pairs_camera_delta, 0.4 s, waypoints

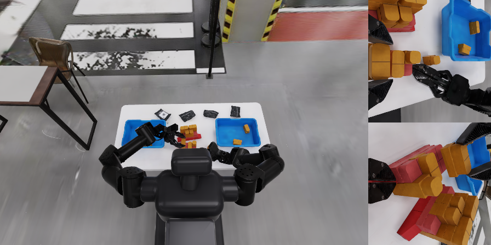R 113 207 1498, -68 -10 73, 56 -72 42, 2. L -2 138 1433, 72 37 58, -2 86 -51, 56. Camera 1437, -2 -52 -86

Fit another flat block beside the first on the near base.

R: position x=+0 y=+4 z=+2 rotation rx=-0.5 ry=+0.4 rz=-0.2 grip=-1 | L: position x=+8 y=+5 z=+4 rotation rx=+0.0 ry=+0.1 rz=+0.2 grip=-41
